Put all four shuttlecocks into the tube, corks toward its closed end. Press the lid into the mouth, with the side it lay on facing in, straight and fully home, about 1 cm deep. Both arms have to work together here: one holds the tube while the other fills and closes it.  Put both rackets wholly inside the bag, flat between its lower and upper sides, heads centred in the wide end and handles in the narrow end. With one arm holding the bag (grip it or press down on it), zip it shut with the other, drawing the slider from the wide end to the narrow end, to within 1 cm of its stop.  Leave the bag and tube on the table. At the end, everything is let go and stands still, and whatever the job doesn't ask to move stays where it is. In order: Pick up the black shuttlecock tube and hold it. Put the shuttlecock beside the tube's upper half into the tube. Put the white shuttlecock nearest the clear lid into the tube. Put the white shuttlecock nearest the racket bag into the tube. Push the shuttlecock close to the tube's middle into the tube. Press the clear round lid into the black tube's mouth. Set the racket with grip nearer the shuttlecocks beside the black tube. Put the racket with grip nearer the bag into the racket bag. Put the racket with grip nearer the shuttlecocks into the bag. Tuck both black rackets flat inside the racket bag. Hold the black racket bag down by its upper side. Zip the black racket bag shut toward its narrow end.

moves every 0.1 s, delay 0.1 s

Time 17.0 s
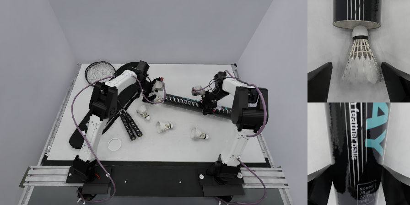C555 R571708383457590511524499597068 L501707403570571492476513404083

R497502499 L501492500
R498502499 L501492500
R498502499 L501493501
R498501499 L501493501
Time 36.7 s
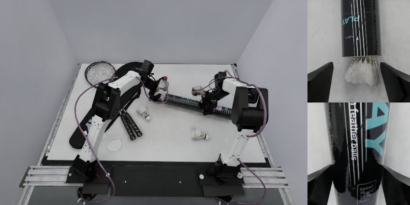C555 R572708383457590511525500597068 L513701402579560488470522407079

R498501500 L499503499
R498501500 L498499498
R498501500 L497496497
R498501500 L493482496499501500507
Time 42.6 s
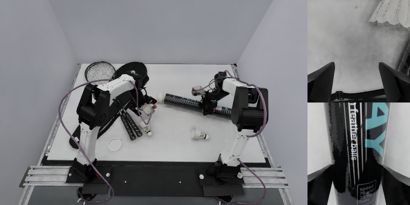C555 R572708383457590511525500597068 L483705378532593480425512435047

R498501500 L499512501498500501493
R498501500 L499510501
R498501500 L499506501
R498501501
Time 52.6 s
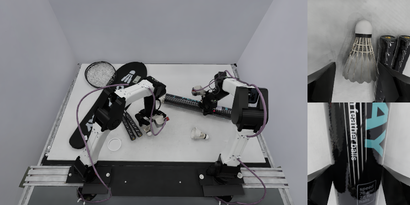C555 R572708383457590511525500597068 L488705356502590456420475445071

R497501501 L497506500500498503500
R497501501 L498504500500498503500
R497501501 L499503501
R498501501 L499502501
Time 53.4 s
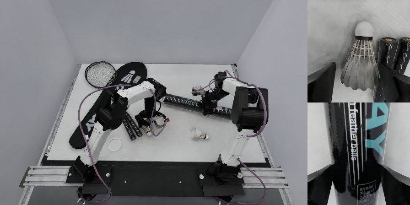C555 R572708383457590511526500597068 L487708356500589455422471444062

R497501501 L500499501501500500479
R497501500 L500499501501500500489
R497501501 L500499501501500500489
R497501501 L500499501500500499489
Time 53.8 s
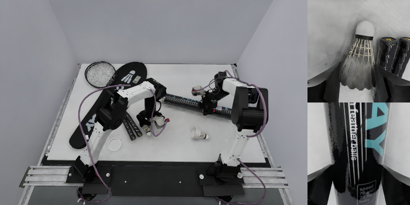C555 R572708383457590511526500597068 L487708356499589455423471444052

R497501501 L502495502501500498490
R498501500 L503491502502501497490
R497501501 L504481506504502493490
R497501501 L506471510506503490490
R497501501 L506462521509502486490
R497501501 L507456530511501482490
R497501501 L503461542512494482490
R497501501 L498471548510489482490
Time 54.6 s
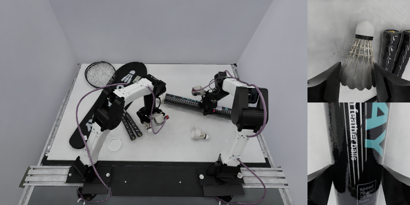C555 R572708383458590511526500597068 L488701362508592462420483442052

R497501501 L499481538508490486490
R498501501 L500487538507488486490
R498501501 L503489540507485486490
R497501501 L504489538507486487490
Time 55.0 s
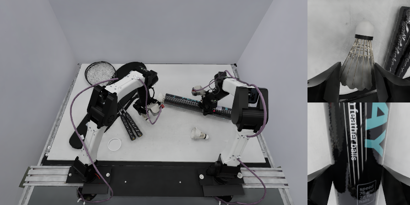C555 R572708383458590511526500597068 L486699373519593470426493433052

R497501501 L501490545507483486490
R497501501 L499494547507481487490
R498501501 L501497541505483488490
R497501501 L500500544505482487490
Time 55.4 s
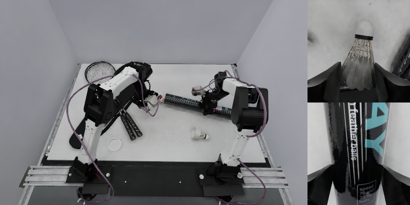C555 R572708383458590511526500597068 L484696385531593481438505421052

R497501501 L500501547505481487490
R497501501 L501500543505484488490
R497501501 L501498545506484488490
R497501501 L502498541506485488490
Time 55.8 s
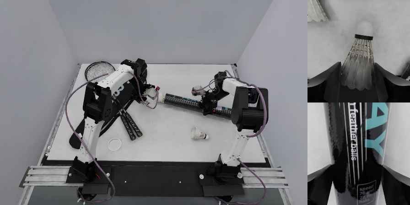C555 R572708383458590511526500597068 L482698396539591490452511413052

R497501501 L503498538505486488490
R497501501 L504498532505489489490
R497501501 L507500527504491490490
R497501501 L510502522504493492490
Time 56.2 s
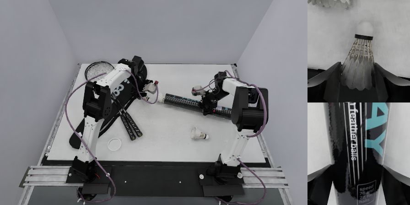C555 R572708383458590511526500597068 L482699403545589498463516408052

R497501501 L512503519503495492490
R497501501 L512504518503496493490
R497501501 L512503516503497493490
R497501501 L512501514503498493490
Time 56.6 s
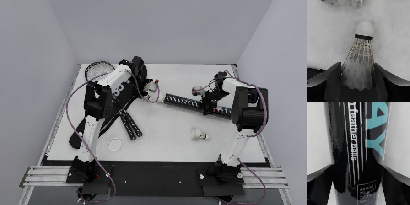C555 R572708383458590511526500597068 L483702405546589500468517407052

R497501501 L514500511503499494490
R497501501 L514501510503500494490
R497501501 L513501509503500494490
R497501501 L512499509503500494490
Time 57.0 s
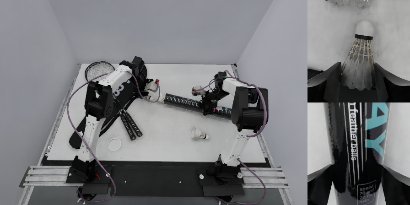C555 R572708383458590511526500597068 L483703407547588502470518406052

R497501501 L511498507503500495490
R497501501 L510498506502501495490
R497501501 L509498505502501495490
R497501501 L509498505501501495490
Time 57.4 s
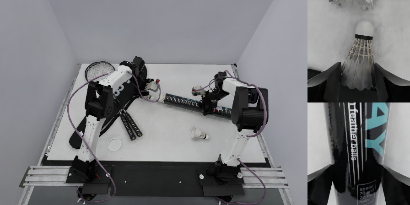C555 R572708383458590511526500597068 L484703408548588503470519406052

R497501501 L508499504501501496490
R497501501 L506499503501501497490
R497501501 L504499502
R497501501 L502497502
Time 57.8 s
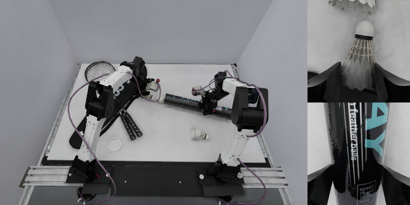C555 R572708383458590511526500597068 L486703409550586503470521407052

R497501501 L501497501
R497501501 L500498500
R497501501
R497501501 L500498500
R497501501
R497501501
R497501501
R497501501
R497501501
R497501501
R497501501
R497501501 L502499499500499500490
R497501501 L505499499500498500490
R497501501 L512499499500496500490
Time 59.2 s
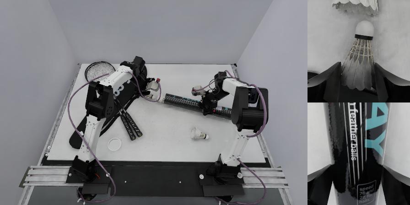C555 R572708383458590511526500597068 L487703409551586504470522407052

R497501501 L518499500500494500490
R497501501 L524498500501494500490
R497501501 L527499501501494501490
R497501501 L527503499501494502490
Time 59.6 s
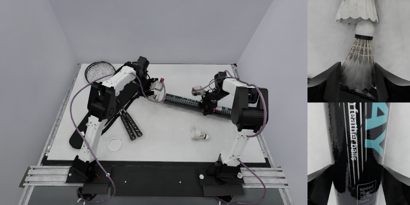C555 R572708383458590511526500597068 L493701407552585504473521406052

R497501501 L527507498500495502490
R497501501 L525510496500495503490
R497501501 L524510497500496503490
R497501501 L520509499501496502490
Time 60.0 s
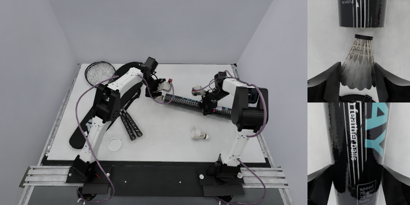C555 R572708383458590511526500597068 L505701404552585505474521406052

R497501501 L517508501501496502490
R497501501 L511508502501496502490
R497501501 L510508504501496502490
R497501501 L506508503501497503490
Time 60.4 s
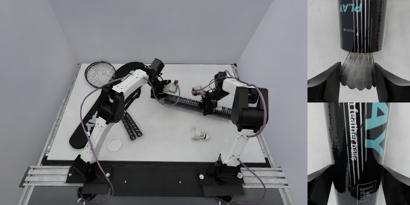C555 R572708383458590511526500597068 L510701403552585505474522406052

R497501501 L504508503501497502490
R497501501 L501507503500497502490
R497501501 L498507503500497502490
R497501501 L497507504500498502490
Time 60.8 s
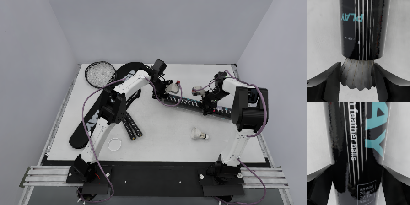C555 R572708383458590511526500597068 L512701402552585506475522406052

R497501501 L497507503500498503490
R497501501 L497507503500498502528
R497501501 L497507503500498502528
R497501501 L497505501500499502522
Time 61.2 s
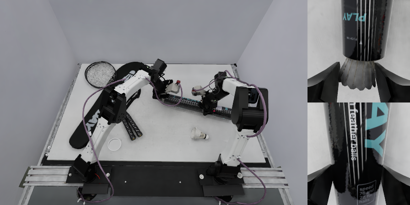C555 R572708383458590511526500597068 L512702403551585507476522405067

R497501501 L498505501
R497501501 L498504501
R497501501 L499502500
R497501501
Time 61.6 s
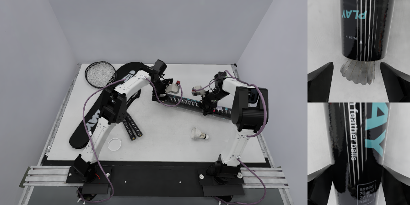C555 R572708383458590511526500597068 L512703403550586507477521405079

R497501501 L499496499
R497501501 L498492499
R497501501 L494480496500500500507
R497501501 L490467494500500500507
R497501501 L489452488500500499506
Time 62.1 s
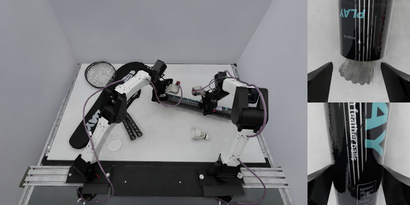C555 R572708383458590511526500597068 L511703402549587505476519405085

R497501501 L490437484
R497501501 L498438472501501496500
R497501501 L507441464500501493500
R497501501 L510454465499500493500
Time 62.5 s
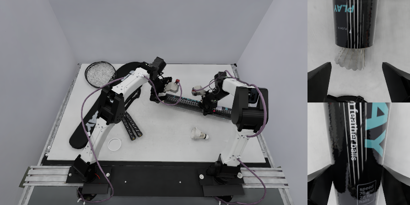C555 R572708383458590511526500597068 L508693397548587505477518404085

R497501501 L518470459497500493500
R497501501 L524481458496500492500
R497501501 L524487456495500492500
R497501501 L527481457496500490500
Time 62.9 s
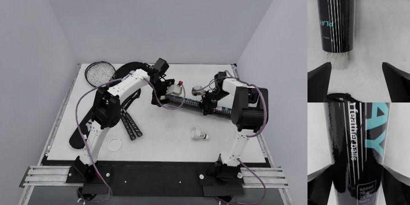C555 R572708383458590511526500597068 L513691384548587500477512404085

R497501501 L529475459497500488500
R497501501 L529473461497499487500
R497501501 L530474460497499488500
R497501501 L530476459496499488500
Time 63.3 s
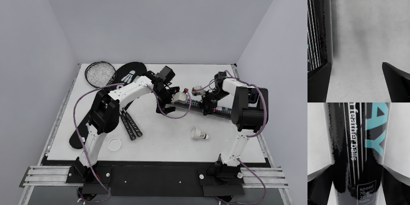C555 R572708383458590511526500597068 L519691373552585496478510403085

R497501501 L530478460496499488500
R497501501 L533480462495499488500
R497501501 L537480466495499488500
R497501501 L538480471495499489500
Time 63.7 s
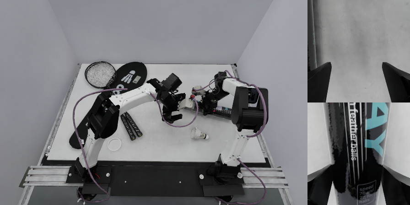C555 R572708383458590511526500597068 L527690361556583493479506402085

R497501501 L541483473495500489500
R497501501 L544486476494500490500
R497501501 L547488479494500490500
R497501501 L545493482494500491500
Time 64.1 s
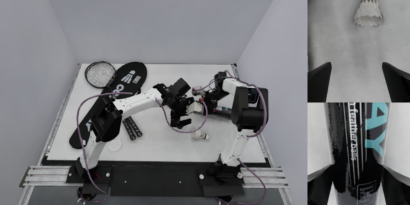C555 R572708383458590511526500597068 L540688352562578490480503402085

R497501501 L538497483494500492500
R497501501 L531496486494500493500
R497501501 L528492489495500493500
R497501501 L525490491497500493500
